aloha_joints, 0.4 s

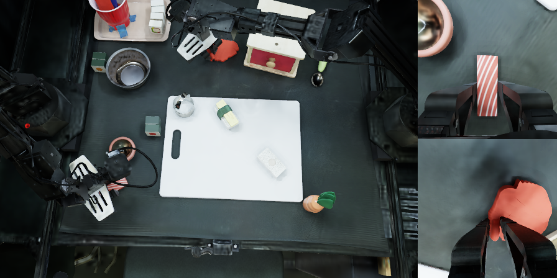R joints -19 54 -42 -8 82 28, 203 47 15, 12 -11 -99, 69 -70 16, 12. L joints -57 2 48 24 42 -109, -185 283 12, 15 -22 -96, -83 -56 -1, 24. Camera -289 27 845, 28 2 -96, 4 -100 -1
[-0.989, 0.034, 0.839, 0.412, 0.726, -1.907, 0.38, -0.334, 0.935, -0.742, -0.134, 1.437, 0.495, 0.19]

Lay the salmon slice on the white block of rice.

[-0.988, -0.054, 0.803, 0.366, 0.840, -1.842, 0.00, -0.336, 0.907, -0.799, -0.125, 1.526, 0.480, 0.00]
